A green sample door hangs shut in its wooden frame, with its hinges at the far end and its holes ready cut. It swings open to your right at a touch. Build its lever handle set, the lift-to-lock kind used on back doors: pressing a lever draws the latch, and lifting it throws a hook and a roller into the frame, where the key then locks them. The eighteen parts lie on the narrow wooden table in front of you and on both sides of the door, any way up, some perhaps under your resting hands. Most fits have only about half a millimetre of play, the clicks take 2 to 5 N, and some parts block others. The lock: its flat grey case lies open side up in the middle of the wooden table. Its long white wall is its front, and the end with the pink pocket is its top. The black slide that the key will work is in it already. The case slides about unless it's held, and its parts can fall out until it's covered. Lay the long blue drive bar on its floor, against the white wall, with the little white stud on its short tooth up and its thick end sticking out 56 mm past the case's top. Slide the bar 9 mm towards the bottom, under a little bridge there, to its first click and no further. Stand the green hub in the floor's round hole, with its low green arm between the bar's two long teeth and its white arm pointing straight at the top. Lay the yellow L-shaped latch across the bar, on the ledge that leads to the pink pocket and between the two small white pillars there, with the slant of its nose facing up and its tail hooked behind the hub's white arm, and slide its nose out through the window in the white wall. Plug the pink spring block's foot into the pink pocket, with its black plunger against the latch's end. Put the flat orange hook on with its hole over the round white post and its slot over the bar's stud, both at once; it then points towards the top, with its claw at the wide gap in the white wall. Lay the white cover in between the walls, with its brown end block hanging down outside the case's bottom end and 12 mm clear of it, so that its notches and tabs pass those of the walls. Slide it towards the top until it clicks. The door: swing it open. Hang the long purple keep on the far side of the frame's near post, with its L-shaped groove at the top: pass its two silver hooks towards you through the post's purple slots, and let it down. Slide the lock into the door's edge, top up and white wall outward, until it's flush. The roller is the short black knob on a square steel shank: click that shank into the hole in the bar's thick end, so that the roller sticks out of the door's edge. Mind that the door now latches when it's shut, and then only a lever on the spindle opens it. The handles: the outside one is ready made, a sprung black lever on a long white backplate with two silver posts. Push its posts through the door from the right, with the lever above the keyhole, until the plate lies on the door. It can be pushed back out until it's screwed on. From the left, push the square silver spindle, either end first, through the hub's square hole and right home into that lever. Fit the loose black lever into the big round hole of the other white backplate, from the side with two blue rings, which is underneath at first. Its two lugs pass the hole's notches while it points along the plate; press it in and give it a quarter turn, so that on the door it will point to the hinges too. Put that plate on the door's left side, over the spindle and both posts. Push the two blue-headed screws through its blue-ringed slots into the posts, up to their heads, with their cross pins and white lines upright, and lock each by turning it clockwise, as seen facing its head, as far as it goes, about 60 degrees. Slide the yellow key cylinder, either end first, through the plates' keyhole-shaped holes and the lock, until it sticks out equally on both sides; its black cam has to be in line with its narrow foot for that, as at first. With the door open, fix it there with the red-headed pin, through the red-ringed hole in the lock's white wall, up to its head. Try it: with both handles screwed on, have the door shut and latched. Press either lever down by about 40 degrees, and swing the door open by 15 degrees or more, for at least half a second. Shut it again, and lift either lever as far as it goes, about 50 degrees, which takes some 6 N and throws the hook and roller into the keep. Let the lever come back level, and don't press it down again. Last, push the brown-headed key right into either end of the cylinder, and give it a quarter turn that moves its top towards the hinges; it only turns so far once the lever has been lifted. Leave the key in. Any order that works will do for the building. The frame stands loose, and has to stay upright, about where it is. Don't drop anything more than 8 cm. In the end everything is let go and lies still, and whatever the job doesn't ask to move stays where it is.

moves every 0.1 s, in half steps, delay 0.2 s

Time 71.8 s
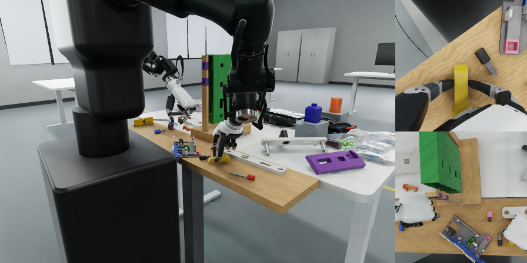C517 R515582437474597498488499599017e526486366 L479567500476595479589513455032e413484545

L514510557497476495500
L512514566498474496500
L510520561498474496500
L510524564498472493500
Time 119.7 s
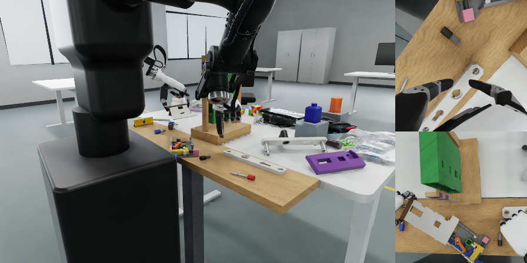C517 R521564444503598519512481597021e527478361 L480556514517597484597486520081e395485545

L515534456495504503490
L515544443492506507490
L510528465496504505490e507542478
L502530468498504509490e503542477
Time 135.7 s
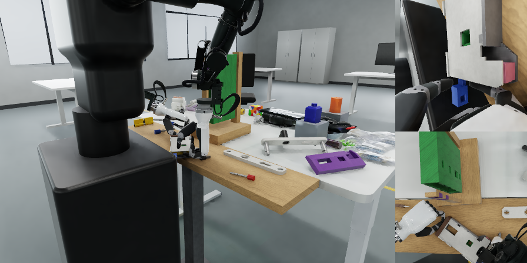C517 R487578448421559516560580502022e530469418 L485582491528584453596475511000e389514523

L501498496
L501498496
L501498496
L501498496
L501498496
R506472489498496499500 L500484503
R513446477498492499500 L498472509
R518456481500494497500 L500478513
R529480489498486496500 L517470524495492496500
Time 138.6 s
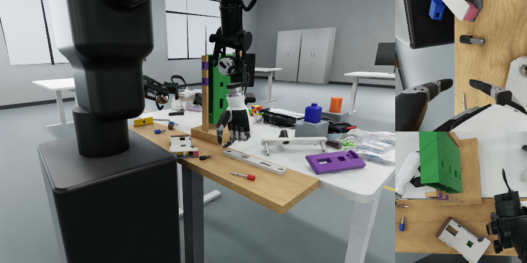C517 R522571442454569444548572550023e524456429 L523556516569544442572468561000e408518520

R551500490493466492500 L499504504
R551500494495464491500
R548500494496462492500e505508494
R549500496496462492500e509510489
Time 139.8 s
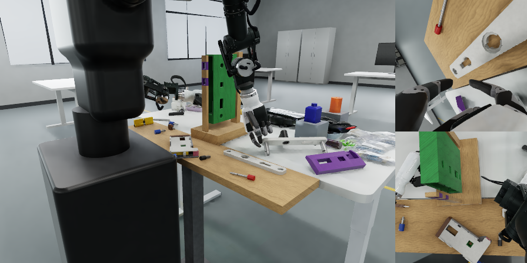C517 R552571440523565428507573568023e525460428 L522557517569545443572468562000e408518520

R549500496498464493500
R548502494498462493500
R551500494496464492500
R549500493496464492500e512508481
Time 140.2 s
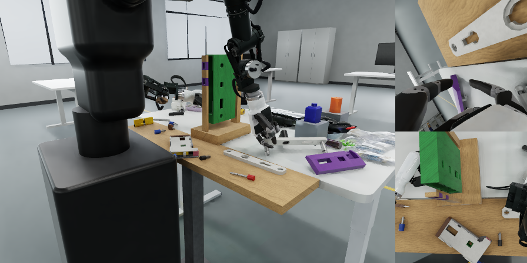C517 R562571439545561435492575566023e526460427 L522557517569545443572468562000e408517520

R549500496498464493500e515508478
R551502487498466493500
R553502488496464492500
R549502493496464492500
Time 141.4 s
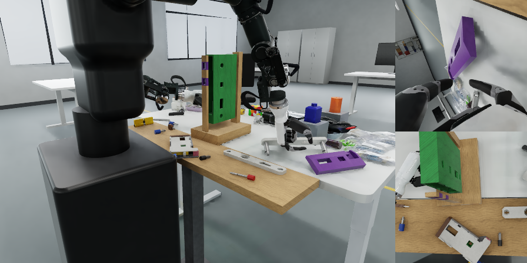C517 R588571437585549480462582542023e529466421 L523557517569545443572468562000e408517521

R515500497500488497500
R517500495500490497500e495512506
R514502496500492497500e494512511
R508502506501490498500
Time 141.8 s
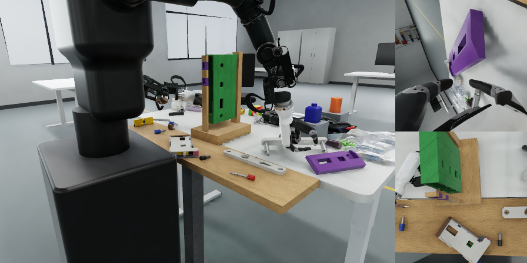C517 R592571436587547486461584538023e530468420 L523557517569545443572468562000e408517521

R510502503500490500500
R512502497500492500500
R511500496501494498500
R507500495e495506509
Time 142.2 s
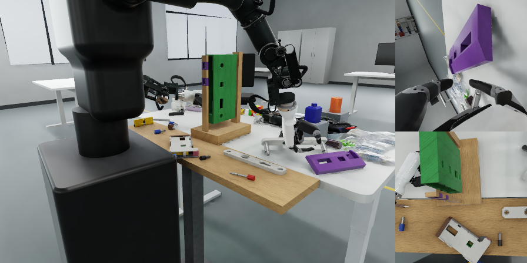C517 R594571436588547492459584535023e529469421 L523557517569545443572468562000e408517521

R502500497e494504511
R495502509
R496502505
hold
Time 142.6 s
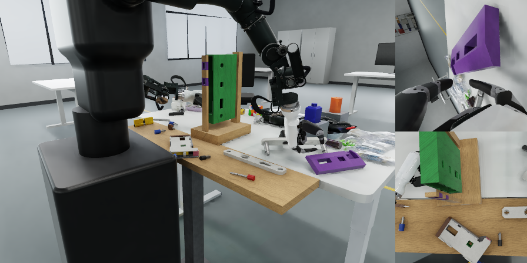C517 R595571435589546494459584534023e529470421 L523557517569545443572468562000e408517521

hold
hold
hold
hold
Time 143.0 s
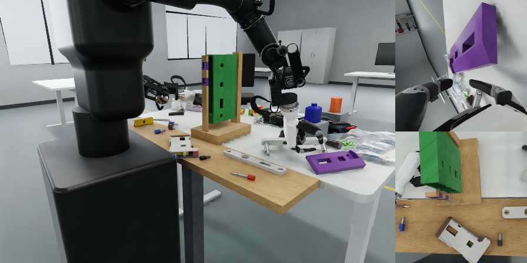C517 R595571436589546494458584535023e528471421 L523557517569545443572468562000e408517521

L504500495
L507500491
L508500486
L508500486
L510500485
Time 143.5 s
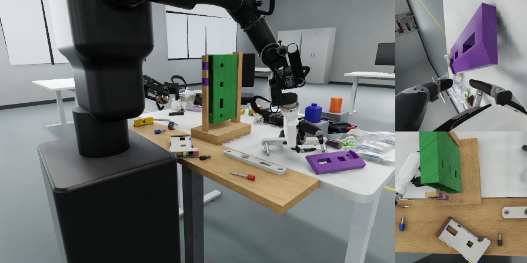C517 R595571436589546494458584535023e528471421 L523556516569545443572468562000e409517520

L510500480
L513500477
L516500477
L517500478
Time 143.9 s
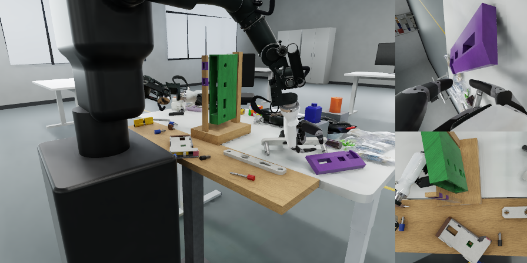C517 R595571436589546494458584535023e528471421 L525557513569545443572468562000e410518519

L515500481e519496502
L510500487e513494506
L507500488
L507500491
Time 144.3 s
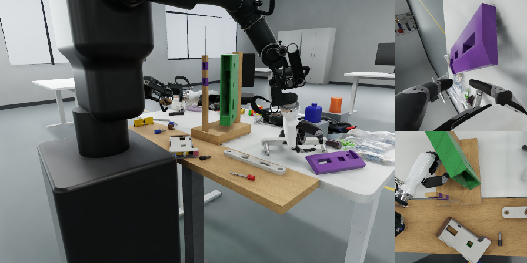C517 R595571436589546494458584535023e528471421 L528557509569544443572468562000e413518518

L507500488
L507500488
L506500489
L506500489
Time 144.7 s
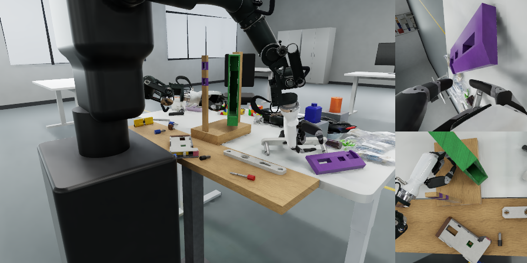C517 R595571436589546494458584535023e528471421 L529557507569545443572468562000e415518518

L507500491
L505500494
L501500496
hold
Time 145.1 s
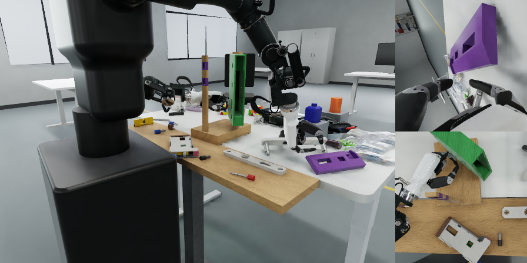C517 R595571436589546494458584535023e528471421 L530556506569545443572468562000e416518517

hold
R500504500
R500510500
R500512500
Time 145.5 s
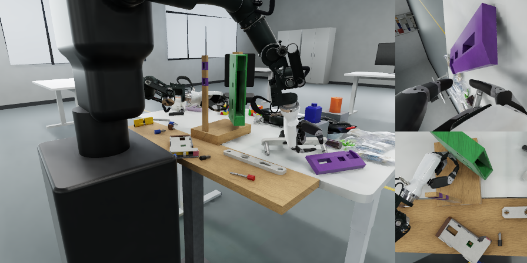C517 R595571436589546494458584535023e528471421 L530556506569545443572468562000e416518517

R500512500
R500510500
R500510500
R500510500
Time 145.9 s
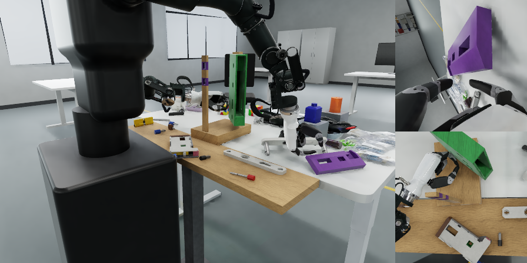C517 R595573435589546494459584535023e528473421 L531556506569545443572468562000e416518517

R502512501
R502512501
R499508502
R501506498498502499500
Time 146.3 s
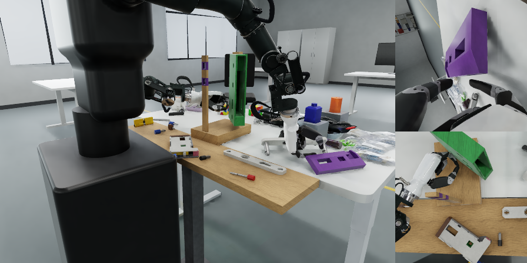C517 R595575435589546494459584535023e528475420 L530556506569545443572468562000e416518517

R505506497
R505508497
R502506497
R505504494
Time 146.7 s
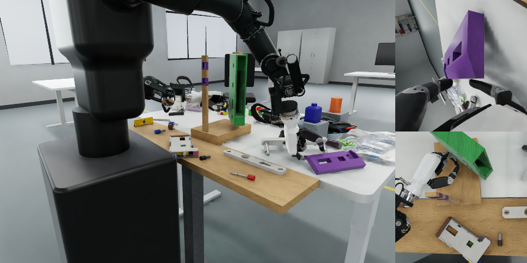C517 R596577435589545493459585534023e528477419 L530556506569545443572468562000e416518517

R508504493
R509504489
R509504489
R509502489
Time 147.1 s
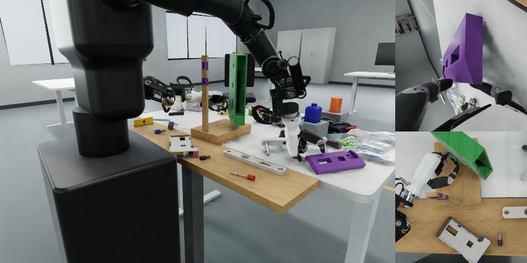C517 R597578434589546493459585534023e528479418 L530556506569545443572468562000e416518517

R509502489
R509502489
R509500492
R505498494
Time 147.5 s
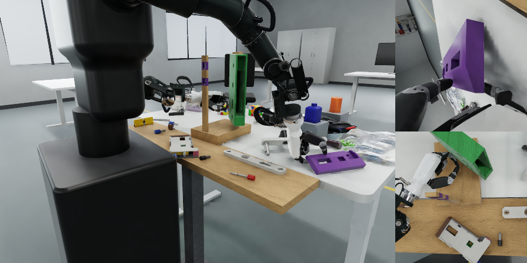C517 R598579432589546493459584535023e528480417 L530556506569545443572468562000e416518517

R502498497
R504498498
R506496499
R504498498
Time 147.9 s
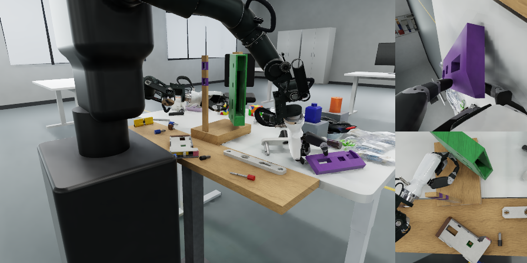C517 R598579432589546493459584534023e528481416 L530556506569545443572468562000e416518517

hold
hold
hold
R500500500500500500476
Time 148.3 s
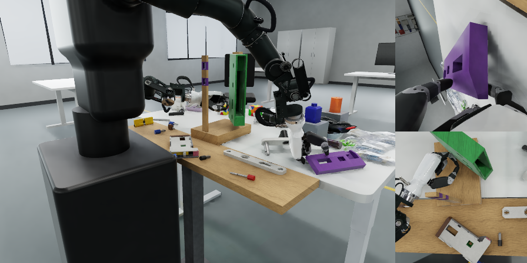C517 R598579432589545493459585534023e528481416 L530556506569545443572468562000e416518517

R500500500500500500476
R500500500500500500490
R500500500500500500490
R500500500500500500490
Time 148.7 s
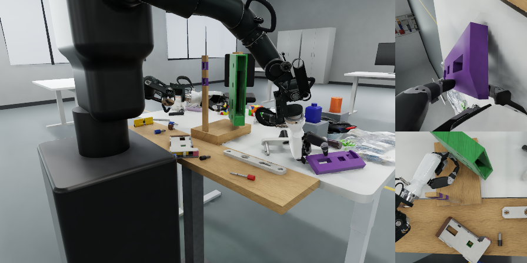C517 R599579432589545493459585534016e528480416 L530556506569545443572468562000e416518517

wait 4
R498488499
R498474499
R498456496
R498442496
R498438496
R500436497
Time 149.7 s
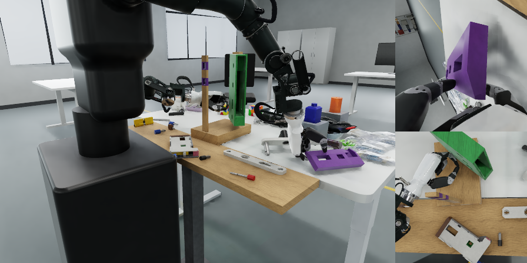C517 R597574430588546493458584534015e529474418 L530556506569545443572468562000e416518517

R503458500e492464519
R506480502e493488515
R497498510
R498498506
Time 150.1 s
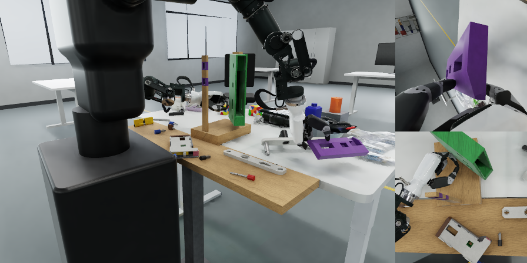C517 R597565428589546492459585534015e529465421 L530556506569545443572468562000e416518517

R502498504
R502498504
hold
hold
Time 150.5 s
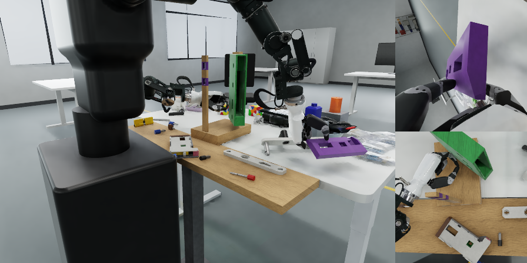C517 R596565429589546493459585534015e529465421 L530556506569545443572468562000e416518517

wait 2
L471502508495500503515
L443504514491498505515
L455506515492496504512
L466506530482494506520
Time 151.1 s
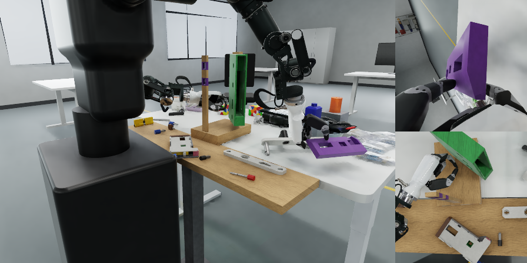C517 R596565429589546493459585534015e529465422 L527556506568544442572470562004e413518518

L466504552470490512519
L475504544481492508511
L475498539479492507500
L466498547470490509500
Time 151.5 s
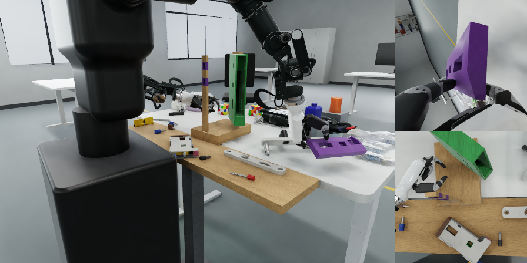C517 R596565429589546493459585534015e529465422 L519558513569540439570484569024e405517521

L455494561467486510500
L454490555465488508500
R482484519498502509491 L458488543468490505500
R466468537494502518491 L464488536475492503500
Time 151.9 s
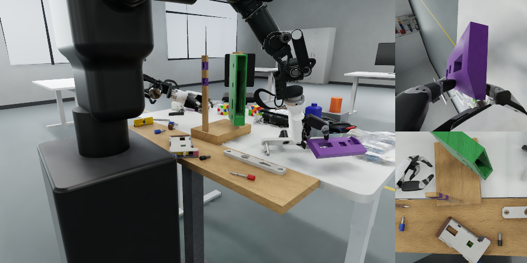C517 R596565429589546493459585534015e529464422 L512557522571531437566504575024e398515523

R463454557494502518491 L466488530476494504500
R461456553496502518491 L465488528475492503500
R450462550501500518491 L463486527476492501500
R448464543502500520491 L463488524476494501500
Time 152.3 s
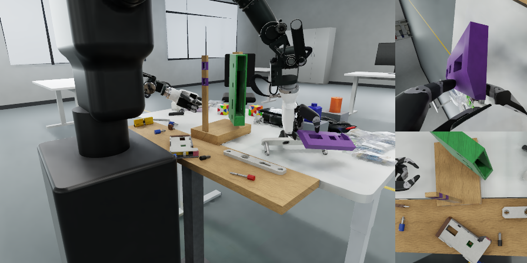C517 R590560435583555488451581532015e527457425 L505555529574520436561521577024e392513525

R468476528501500511491e505466481 L478492515486496502500
R465480521503500512491e511466470 L476494511486496502500
R454478507504506521491 L469488514479494501500
R441472517506504525491 L460490519476494504500e470478509
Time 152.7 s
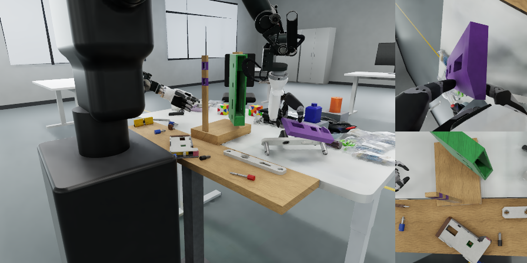C517 R580554444576565489441574532015e525449425 L499552532576511436558532575024e386511526

R435476518507502523491 L459490513475494503500e468478508
R433480511507502523491e511468460 L457494509475494503500
R434482509507502523491e516474451 L459496506476496504500
R443482498505504522491 L459496503476496504500
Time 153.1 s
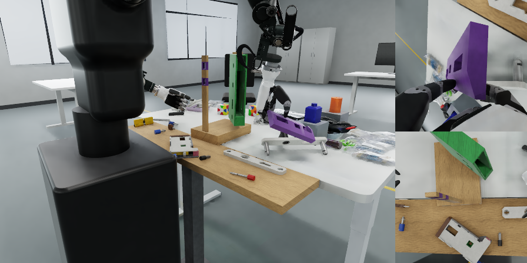C517 R567551447563577490430562536015e526443422 L492550535579501439554546570024e381508527

R437486499506502525491 L458496502475496503500
R432488505509500525491e512490459 L457498499475496503500
R433488504507500523491e516494451 L460500496476496504500
R434490496506504525491 L461500492475496506500
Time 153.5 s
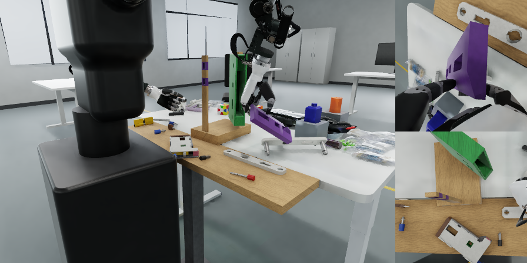C517 R553548448549587494421548539015e528439415 L483549536581492442551560562024e375505526

R433490498506502525491 L461500492473496505500
R431488504509500525491 L460498489475498503500
R430486508510500523491e515508456 L460500486475498503500
R430486508509500525491e517514450 L463500486475496503500
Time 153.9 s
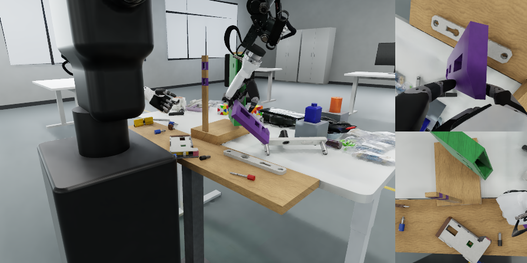C517 R540546448534594497415532541015e530438408 L476549534583484446547572551024e369502525

R436490500509502525491 L465500483475496503500
R432490505509502525491 L466498481476498501500
R429486513510500526491 L466498481476498501500
R457492507506500515491e511520470 L479498488486498502500
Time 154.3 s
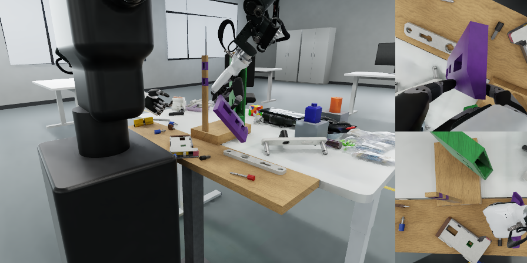C517 R526543450518598503411515542015e532440401 L468549531584476452545581538024e365499523

R459492511507500513491e512524469 L480498487486498502500
R446490511508502519491 L477494484477498500500
R431486517510500523491 L472496478474498500500
R457490512506500515491 L481498488486498502500
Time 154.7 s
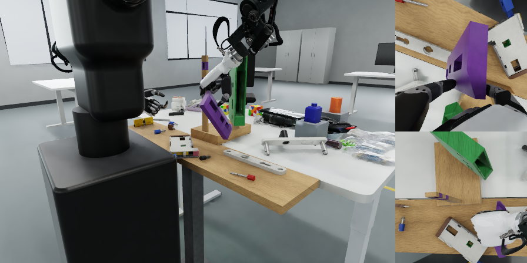C517 R515541453506599509410501543015e533443398 L464548528585470457544586527024e362497522

R458488515507500513491e509526482 L483496486484498500500
R443484527511500519491e510534480 L481492482478496498500
R436486523510500523491 L476492476476496499500
R460494512504500514491 L484496485484498500500
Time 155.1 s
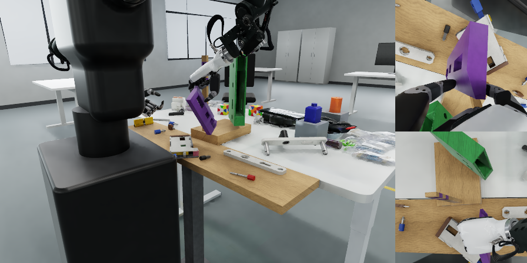C517 R505538458494599516410488542015e534446396 L459547525586464464544589516024e360495521

R458488521509500512491 L487494484484498500500
R450482532512500514491e506536492 L484490482478498498500
R436478536514498518491e508546493 L479490475474498497500
R462496513506500512491 L487496487486498499500
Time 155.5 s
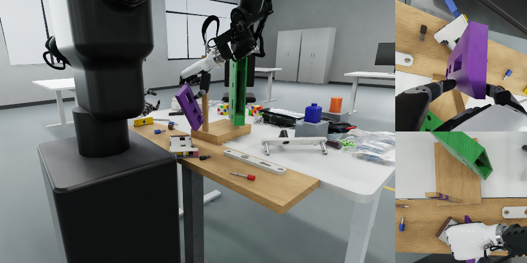C517 R495535463484596522412476541015e535450396 L456546521587459471544590504024e358494519

R464492520507500511491 L488494486486496499500
R455480538513502513491 L488488483478496495500e496488505
R441474545515500517491e502548507 L484488475475496496500e498488506
R460486525509498512491e502546494 L491494488486498499500
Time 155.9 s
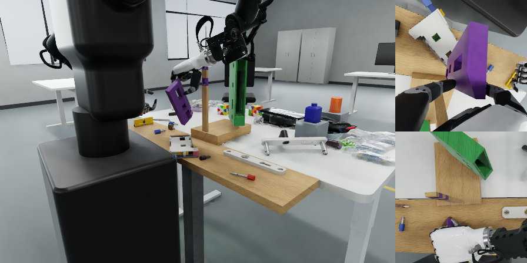C517 R487532469477593529415466540015e536457396 L453544518586454480546589493024e356493518

R467490520506502512491 L494490488484496498500
R462478536513504513491 L490486484480496497500
R449468549517502514491 L487486477475496496500
R463482527510500510491e497544500 L493492487484496498500
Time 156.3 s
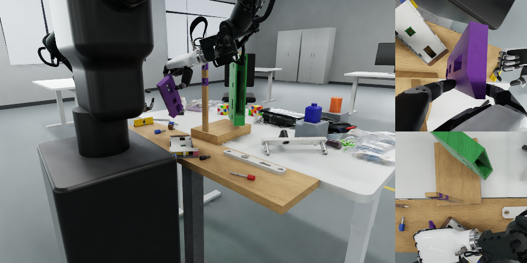C517 R479528476470588536419456538015e536464397 L451542515586450489548586483024e356492519

R469476529510502510491e495550496 L496492486484496498500
R469476536512506514491 L495486483478494495500e502494507
R462466549516506515491 L493484477477496494500e502494507
R474478530511504509491 L497490488487498497500
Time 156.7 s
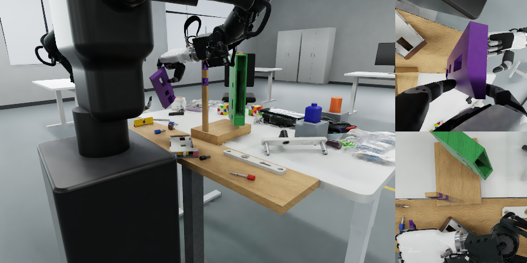C517 R472523484464582545423447536015e536470399 L450540512585447499551582472024e355491517

R476472530511504509491e491536505 L499490489485496496500
R477464538514506511491e488542506 L497488485481496495500
R474468536512506514491 L496488482480496497500
R478474531510506510491 L497490488484496498500
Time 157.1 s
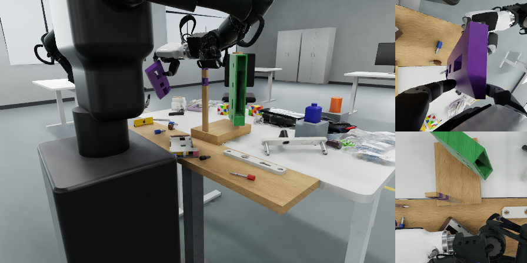C517 R468517492461575554428439533015e534476402 L449538509583445508554576464024e355491518

R488482519506504505491 L499494492491498498500e505498509
R493494505e495520496 L498490486484498495500e507502508
R497496500e495522491 L501484483477496494500
R497500498 L502484478477496494500
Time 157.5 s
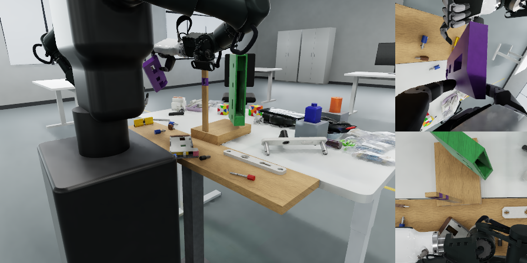C517 R465513497460570559432434533015e533480404 L448536506582445516556571457024e354491517

L501492488487498497500
R499496502 L502494491490498497500
L502492491490498497500
L501490488487498497500
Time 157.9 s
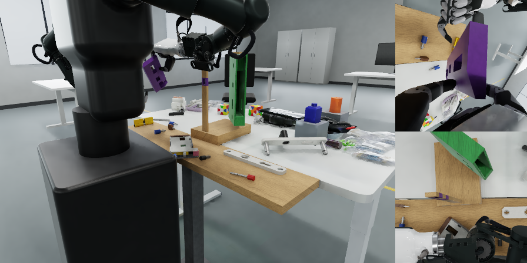C517 R464513497459570559433434533014e532483403 L448534503580446525559563450024e354492516

Re495514493 L500492490487498497500
Re495516493 L500492490488498499500e505502507
R500504497 L500492490488498499500e507502508
L502492494492498497500
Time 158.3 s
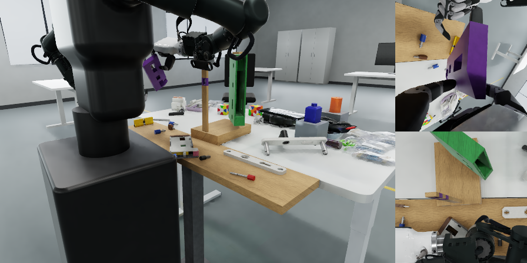C517 R464512497459570559433433532014e532483403 L448533501579447531561558446024e354493515

L501496498
L502498501
hold
hold
